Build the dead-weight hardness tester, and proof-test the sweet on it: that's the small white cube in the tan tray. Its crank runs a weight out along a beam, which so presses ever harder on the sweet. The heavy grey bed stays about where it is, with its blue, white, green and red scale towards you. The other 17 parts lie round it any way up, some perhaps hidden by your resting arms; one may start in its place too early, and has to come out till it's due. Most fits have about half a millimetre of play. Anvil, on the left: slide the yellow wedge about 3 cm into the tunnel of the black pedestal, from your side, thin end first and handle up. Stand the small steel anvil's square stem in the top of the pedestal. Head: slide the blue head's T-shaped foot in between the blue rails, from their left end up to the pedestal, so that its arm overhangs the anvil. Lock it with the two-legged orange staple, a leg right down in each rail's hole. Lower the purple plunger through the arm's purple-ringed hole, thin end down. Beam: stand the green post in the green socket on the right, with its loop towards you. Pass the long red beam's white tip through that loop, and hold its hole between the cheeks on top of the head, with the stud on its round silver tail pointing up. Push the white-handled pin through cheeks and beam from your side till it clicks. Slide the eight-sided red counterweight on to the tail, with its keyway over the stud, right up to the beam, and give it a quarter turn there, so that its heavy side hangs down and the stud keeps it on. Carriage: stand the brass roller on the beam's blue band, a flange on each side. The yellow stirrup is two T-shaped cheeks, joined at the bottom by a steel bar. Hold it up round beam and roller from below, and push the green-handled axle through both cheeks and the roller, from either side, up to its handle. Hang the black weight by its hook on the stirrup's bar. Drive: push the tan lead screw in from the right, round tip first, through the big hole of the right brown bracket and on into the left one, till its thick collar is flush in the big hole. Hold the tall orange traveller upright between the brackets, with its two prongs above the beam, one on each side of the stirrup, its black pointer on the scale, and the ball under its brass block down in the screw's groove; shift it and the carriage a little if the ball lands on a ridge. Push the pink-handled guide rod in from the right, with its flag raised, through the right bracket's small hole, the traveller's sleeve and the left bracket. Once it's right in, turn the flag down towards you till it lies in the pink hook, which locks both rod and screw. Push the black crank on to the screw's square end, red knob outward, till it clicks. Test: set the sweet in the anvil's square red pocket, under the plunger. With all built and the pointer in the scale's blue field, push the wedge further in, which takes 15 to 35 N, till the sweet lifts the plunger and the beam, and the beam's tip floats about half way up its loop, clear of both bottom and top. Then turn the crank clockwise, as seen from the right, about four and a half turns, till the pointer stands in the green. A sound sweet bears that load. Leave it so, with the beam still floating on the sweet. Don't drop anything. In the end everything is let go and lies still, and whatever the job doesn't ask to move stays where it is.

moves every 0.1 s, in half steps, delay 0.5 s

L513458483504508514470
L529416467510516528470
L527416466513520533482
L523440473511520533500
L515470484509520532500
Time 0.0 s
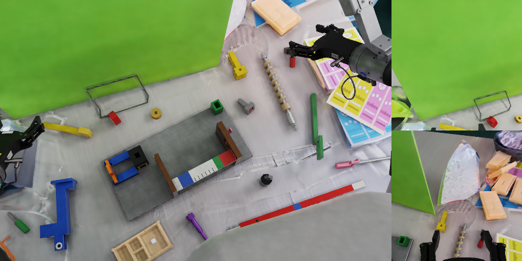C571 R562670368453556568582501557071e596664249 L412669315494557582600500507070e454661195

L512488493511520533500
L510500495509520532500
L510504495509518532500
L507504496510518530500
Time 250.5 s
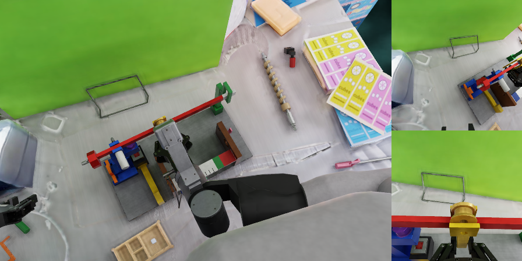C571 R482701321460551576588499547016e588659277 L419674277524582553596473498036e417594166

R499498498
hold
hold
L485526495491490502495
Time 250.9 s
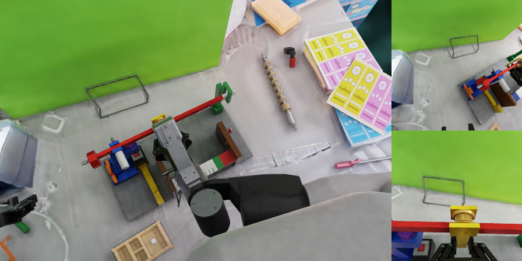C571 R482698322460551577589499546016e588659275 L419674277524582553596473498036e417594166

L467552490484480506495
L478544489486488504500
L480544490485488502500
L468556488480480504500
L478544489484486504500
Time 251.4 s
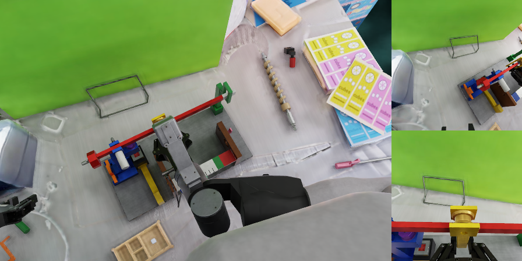C571 R482698321460551577589499546016e588660274 L417676276522583552596473502035e417594167

L480544490487488502500
L469556486482482505500
L479546487484486504500
L480544490485486502500
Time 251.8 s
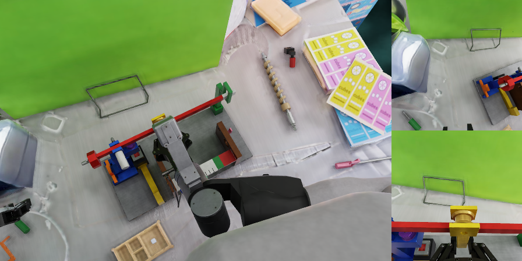C571 R482698321460551577589499546016e588660274 L410686275512589544596478518032e413594172

L468556488480482504500
L476544491486488504500
L480542490487488502500
L475548486484484504500
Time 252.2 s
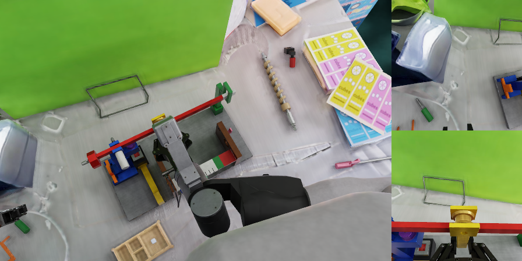C571 R482698321460551577589499546016e588660274 L406694273506593536594483530032e409594179

L476546489484486504500
L488528492491494502500
L489522495493496502500
L488524492491492503500
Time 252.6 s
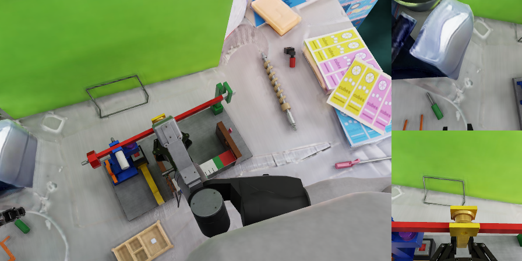C571 R482698321460551577589499546016e588660274 L400703271500597526590488543032e406594188

L488524492491492503500
L492520493493496502500
L493516494496496501500
L493516494496496501500
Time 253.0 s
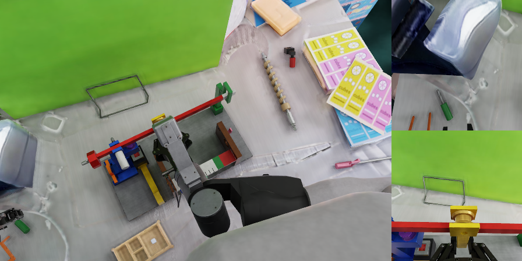C571 R482698321460551576589499546016e588660274 L396709270497598519586494550032e404595195

L493516494496496501500
L493514494496496501500
L493514494496496501500
L497510497
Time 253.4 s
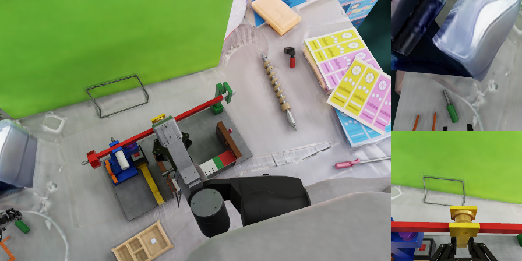C571 R482698321460551576589499546016e588660274 L394713269494599514584497554032e403596199

L501506496e501510498
L501502496e501510496
L501502496
hold
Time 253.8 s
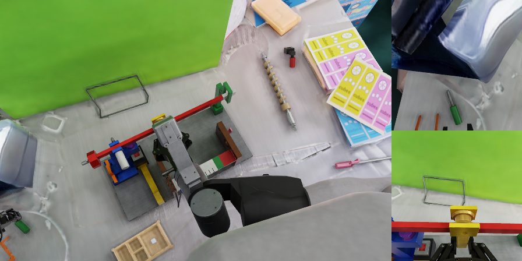C571 R482698321460551576589499546016e588660274 L392715268493599512582499557032e403596201

hold
hold
L500526500498502501500
L501546502
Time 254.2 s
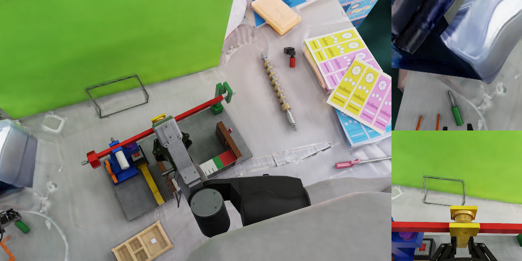C571 R482698321460551576589499546016e588660274 L392716268493599511582499557032e403597202

L502548499
L499540496
L499532498
L499528498
L501522498
L499516496
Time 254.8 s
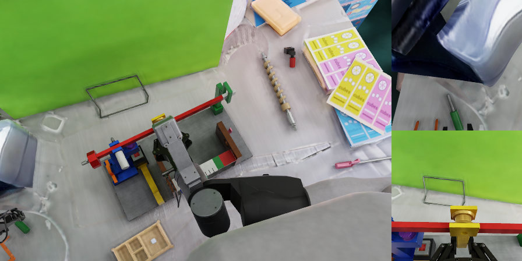C571 R482698321460551576589499546016e588660274 L392722269493599511583500556032e403599206

L501516498
L499516498
L501516498
L498516499
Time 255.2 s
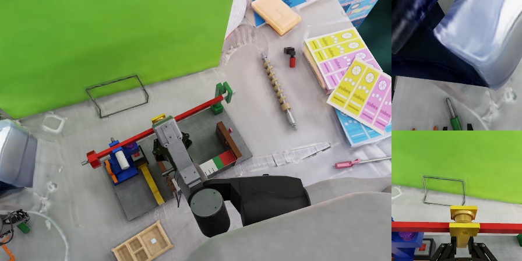C571 R482698321460551576589499546016e588660274 L392727269493599510583500556032e403601210

L501510498498502499485
L501504498498502499485
L501502498500500500491
hold
